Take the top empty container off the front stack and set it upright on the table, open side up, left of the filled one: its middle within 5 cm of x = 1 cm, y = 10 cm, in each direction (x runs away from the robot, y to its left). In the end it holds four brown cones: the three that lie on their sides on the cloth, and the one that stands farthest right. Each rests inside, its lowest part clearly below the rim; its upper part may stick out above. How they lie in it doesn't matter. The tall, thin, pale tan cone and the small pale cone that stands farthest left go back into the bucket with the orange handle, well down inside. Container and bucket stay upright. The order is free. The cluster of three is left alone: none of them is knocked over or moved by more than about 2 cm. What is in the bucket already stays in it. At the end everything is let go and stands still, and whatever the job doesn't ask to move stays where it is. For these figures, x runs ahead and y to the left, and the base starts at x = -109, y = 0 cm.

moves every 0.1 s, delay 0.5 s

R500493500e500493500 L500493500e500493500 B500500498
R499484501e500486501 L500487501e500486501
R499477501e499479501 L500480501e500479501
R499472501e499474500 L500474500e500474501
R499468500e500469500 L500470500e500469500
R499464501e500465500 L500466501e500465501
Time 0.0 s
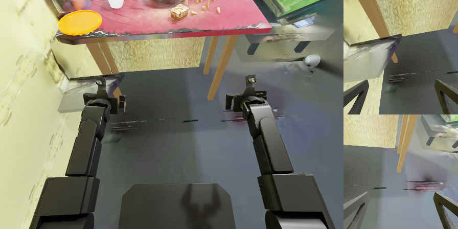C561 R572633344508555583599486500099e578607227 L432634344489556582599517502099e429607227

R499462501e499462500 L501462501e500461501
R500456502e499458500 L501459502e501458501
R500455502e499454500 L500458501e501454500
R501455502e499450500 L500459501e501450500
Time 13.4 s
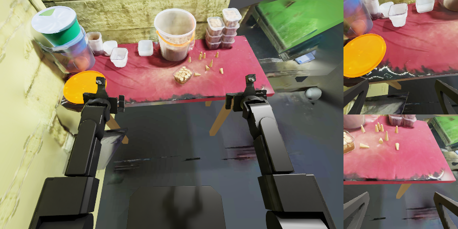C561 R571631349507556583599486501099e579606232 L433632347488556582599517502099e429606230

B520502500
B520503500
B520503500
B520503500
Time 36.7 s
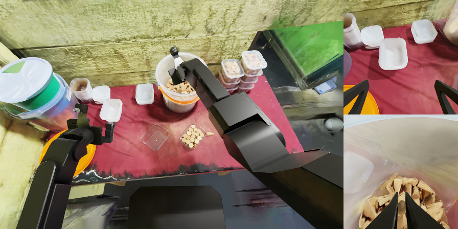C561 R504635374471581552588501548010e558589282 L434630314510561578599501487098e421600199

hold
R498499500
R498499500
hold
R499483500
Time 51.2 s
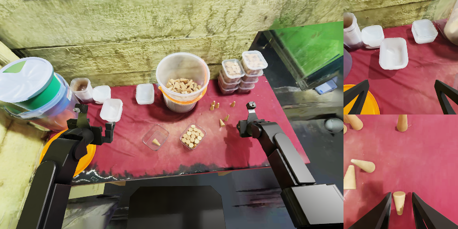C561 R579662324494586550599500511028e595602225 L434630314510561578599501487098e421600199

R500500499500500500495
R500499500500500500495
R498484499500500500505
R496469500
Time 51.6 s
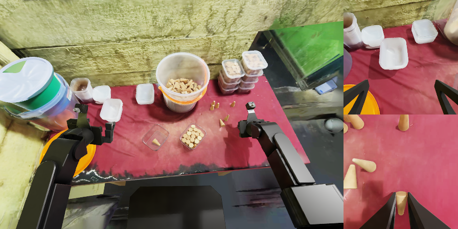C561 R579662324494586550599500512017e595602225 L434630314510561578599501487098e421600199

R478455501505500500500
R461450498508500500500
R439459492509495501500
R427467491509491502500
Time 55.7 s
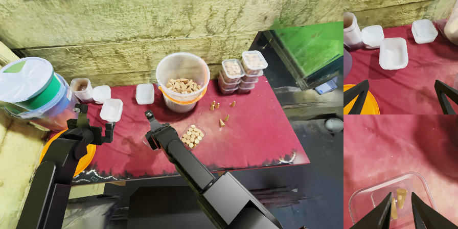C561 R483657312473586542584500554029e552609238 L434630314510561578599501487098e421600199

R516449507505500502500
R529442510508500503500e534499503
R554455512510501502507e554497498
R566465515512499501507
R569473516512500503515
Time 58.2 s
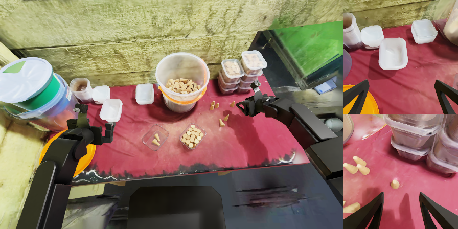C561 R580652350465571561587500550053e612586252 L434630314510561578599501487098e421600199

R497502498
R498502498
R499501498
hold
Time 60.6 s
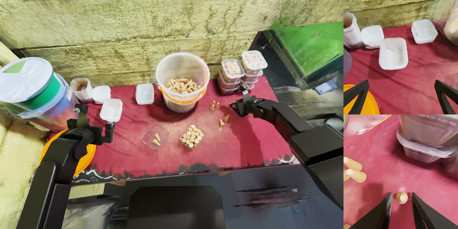C561 R576662355465572560586500550027e604587261 L434630314510561578599501487098e421600199

R500498501500500500493
R499499501500500500495
R500500500500500500505
R498483497
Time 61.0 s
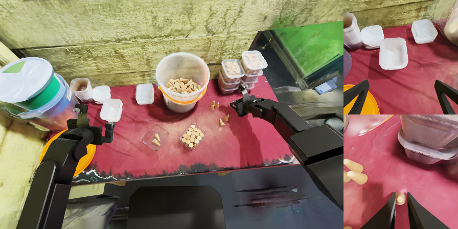C561 R575661355465572560586500551016e604587261 L434630314510561578599501487098e421600199

R498467495
R479451482506498501500
R474451467508500499500
R453460454509498501500
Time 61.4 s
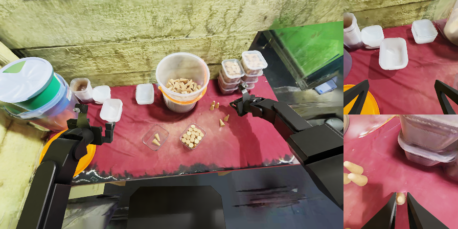C561 R575661356465572560586500551016e604588260 L434630314510561578599501487098e421600199

R438464455510497502500
R433470460507497501500
R426475461504498502500
R425482462501498500500
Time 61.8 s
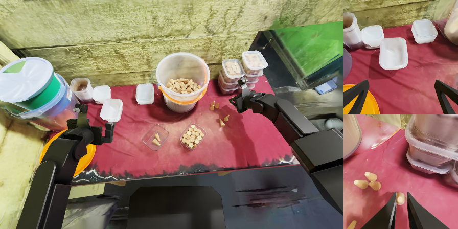C561 R569649351467572561587498549016e606590252 L434630314510561578599501487098e421600199

R423489459497497499500
R423494461493498499500
R424496464491499499500e445519491
R424501465489499500500e441517493
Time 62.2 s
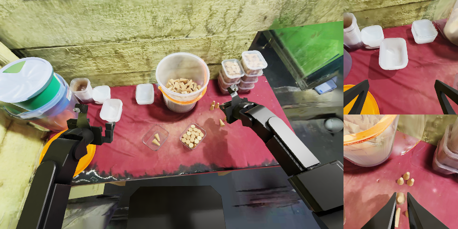C561 R548639337469567568587492548016e600598237 L434630314510561578599501487098e421600199

R424506465487499500500
R428515467487499498500
R431523469487499498500
R445537473489499498500
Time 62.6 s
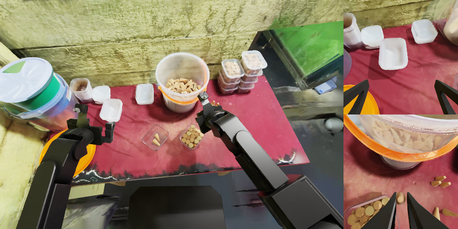C561 R521637324473574561586491550016e583605234 L434630314510561578599501487098e421600199

R460544479492499498500
R484547485494499497500e493498507
R498544488495499497500e505498509
R506528493497498497500
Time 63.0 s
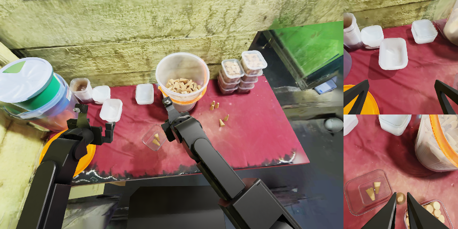C561 R492638313473582550586498550016e562610234 L434630314510561578599501487098e421600199

R510514500499500497500
R507505500
R506504500
R506504500
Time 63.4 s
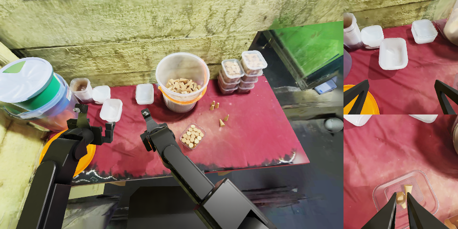C561 R479652307471585544586502551016e551610235 L434630314510561578599501487098e421600199

R506504500
R506504500
R504503500
hold
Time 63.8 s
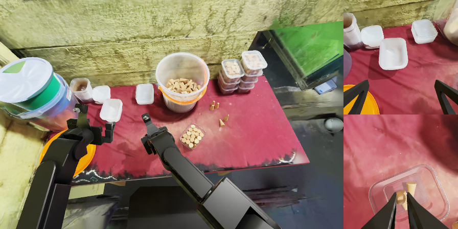C561 R480654307473586543586501551016e552610236 L434630314510561578599501487098e421600199

hold
hold
hold
R500500500500500500515
R500500500500500500515
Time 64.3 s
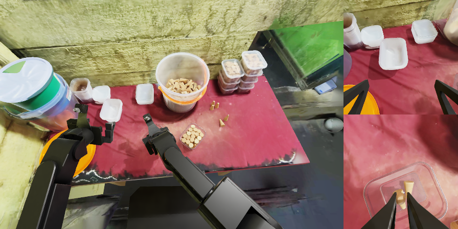C561 R482655307474586543586500551016e553610236 L434630314510561578599501487098e421600199

R500499500500500500511
hold
hold
hold
hold
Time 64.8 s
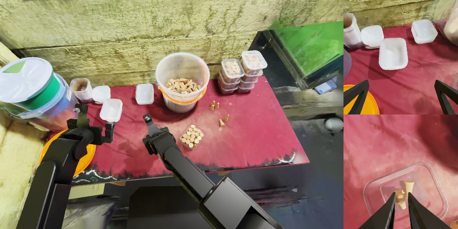C561 R482655307474586543586500551028e553610236 L434630314510561578599501487098e421600199

R501483500
R502466500
R518450506506500502500
R535443510510500503500
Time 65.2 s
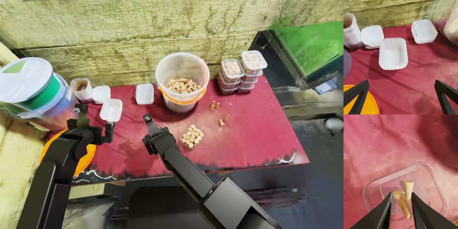C561 R482655307474586543586500551029e554610236 L434630314510561578599501487098e421600199

R559456510511503501507e555497494
R568466509510505502507e559494489
R572477507507507502508
R573483508506512503505
R573493506501515503500
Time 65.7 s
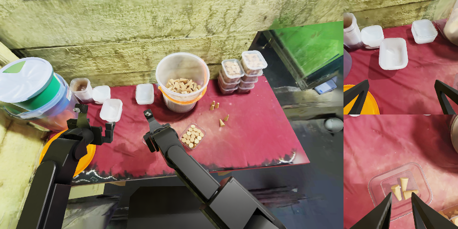C561 R488643308475586545585498552029e560609236 L434630314510561578599501487098e421600199

R574500505497516503500
R576506509495516501500
R575512510493516501500
R566525510492514500500
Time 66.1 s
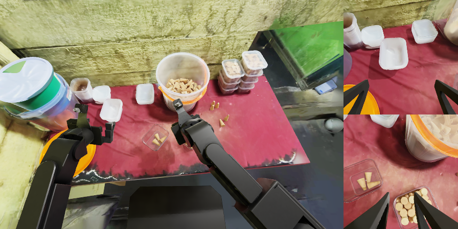C561 R515634314479580556590493544039e580607233 L434630314510561578599501487098e421600199

R559536511492512499500
R537543509494508499500
R521540511497505498500e492503505
R506525506498502500500
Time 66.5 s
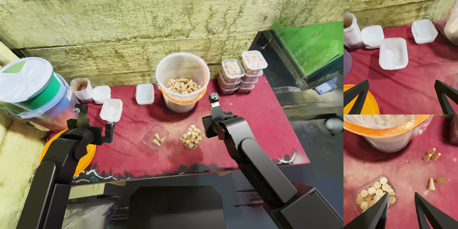C561 R542634319486582555597499525039e592603229 L434630314510561578599501487098e421600199

R501511501498502501500
R498500501
R498499501
R498499501
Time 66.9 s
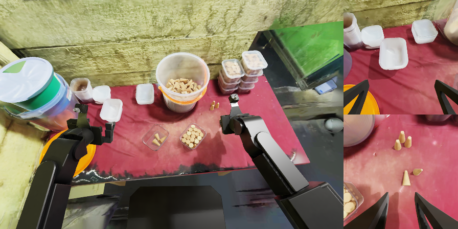C561 R558649323494586551599498515039e596602229 L434630314510561578599501487098e421600199

R498499501
R498499500
hold
hold
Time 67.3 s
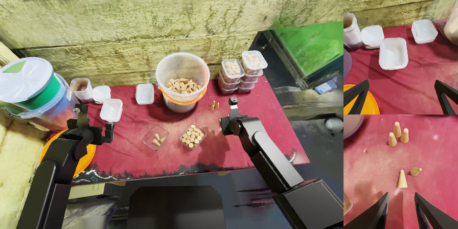C561 R558652323494587549599499514039e595602229 L434630314510561578599501487098e421600199

hold
R502505502
R504510505
R504514505
R503512506
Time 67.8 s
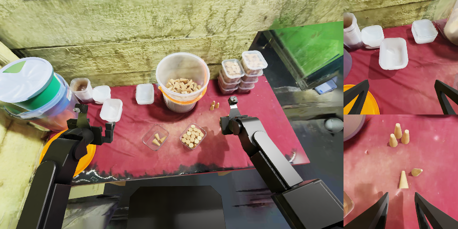C561 R558651323494587550599499513039e594602229 L434630314510561578599501487098e421600199

R500511504
R499511503
R499510502
R499509502
R498507503
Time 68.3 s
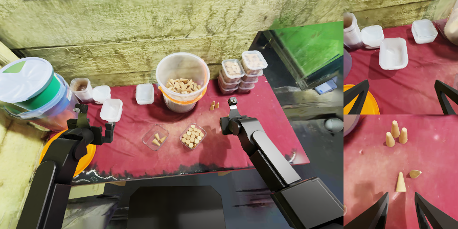C561 R559655325494586550599498514039e594602230 L434630314510561578599501487098e421600199

R498507502
R497505502
R497505501
R497504501
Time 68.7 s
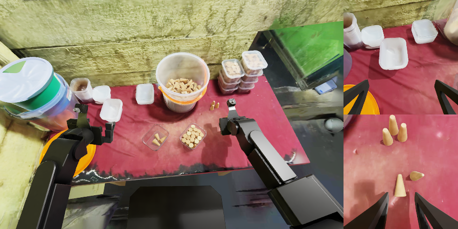C561 R560659326495586550599498513039e593603232 L434630314510561578599501487098e421600199

R497503501
R498501501499499501495
R498500501499499501495
R499499502500500501491
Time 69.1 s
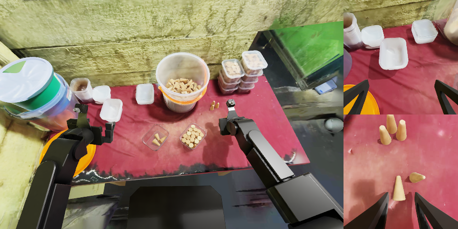C561 R560661327495586550599498513039e592603232 L434630314510561578599501487098e421600199

R499500501500500500491
R499501499499500500491
R499500500500500500491
R500499501500500500491
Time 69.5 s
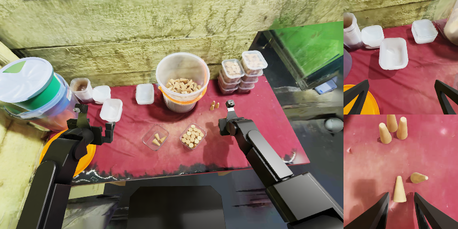C561 R560662327494586550599499513034e592603233 L434630314510561578599501487098e421600199

R500499500500500500491
R500499501500500500492
R500499500500500500495
R500499500500500500495
